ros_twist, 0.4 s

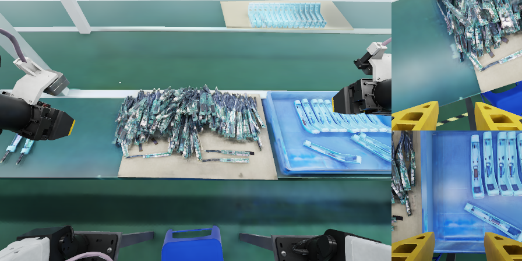R 316 -363 223, 39 3 -92, 1 -100 -3, 41. L 257 307 229, 38 -12 -92, -32 -95 -1, 31. Camera 57 -1 559, 49 1 -87, 2 -100 -1

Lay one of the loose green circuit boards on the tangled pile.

right_twist: {linear: {x: 0.066, y: -0.021, z: -0.095}, angular: {x: -0.01, y: 0.02, z: 0.02}}
right_gripper: {position: 0.040}
left_twist: {linear: {x: -0.006, y: -0.057, z: -0.071}, angular: {x: 0.03, y: 0.01, z: -0.46}}
left_gripper: {position: 0.030}
